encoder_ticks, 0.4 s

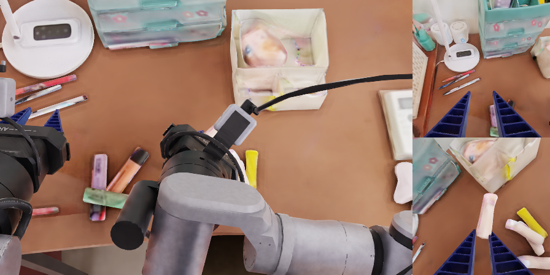R joints -47 -10 59 -97 7 100 27, 420 -17 104, 68 -21 -71, -60 -72 -36, 21. L joints -8 16 2 -138 17 82 85, 438 207 224, 80 -15 -58, -19 -98 0, 37. Camera 141 16 873, 34 -4 -94, -11 -99 0
1513,1932,2723,943,2126,3187,2351,21,1961,2235,2076,478,2240,2976,3018,37

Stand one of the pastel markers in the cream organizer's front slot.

1651,1913,2558,844,2218,3087,2678,16,1961,2235,2076,478,2240,2976,3018,36
